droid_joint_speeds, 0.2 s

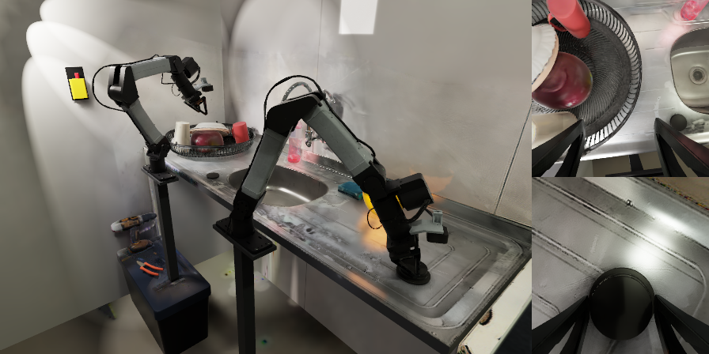R joints -58 113 67 -15 0 0, 239 -700 154, 26 -43 -86, -85 -52 0, 69. L joints 17 61 69 -69 11 19, 243 349 365, 51 -5 -86, -9 -100 0, 72. Camera -460 -996 664, 57 72 -39, 78 -62 0

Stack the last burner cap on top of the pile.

[0.00, -0.03, 0.01, -0.04, 0.01, 0.01, 0.19, 0.00, 0.00, 0.00, 0.00, 0.00, 0.00, 0.26]
